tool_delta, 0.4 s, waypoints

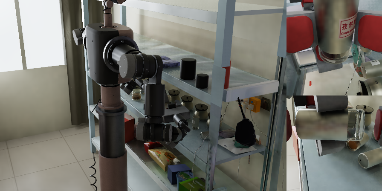R 136 721 1819, -14 12 98, 98 -9 15, 106. L 143 730 1809, 46 12 -88, 11 98 19, 8. Base. Camera 869, 0 34 94, 100 0 0

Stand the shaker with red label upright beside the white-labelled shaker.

R500499479 L500500500500500500492 B500500500
